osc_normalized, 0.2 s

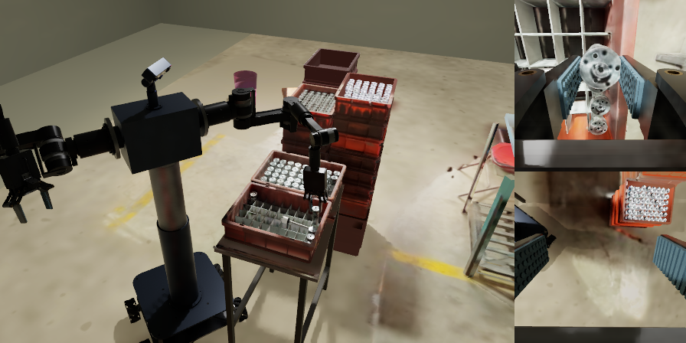R 354 -490 478, 32 2 -95, 61 -77 19, 84. L 473 533 174, 8 7 -99, 78 61 10, 33. Base. Head 45 42. Camera 1498 -348 1279, -72 41 -56, 49 87 0

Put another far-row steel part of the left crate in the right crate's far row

[0.000, 0.000, 0.000, 0.000, 0.000, 0.000, -1.00, 0.025, 0.003, -0.017, 0.000, -0.013, 0.002, 1.00, 0.000, 0.000, 0.000, 0.000, 0.000]
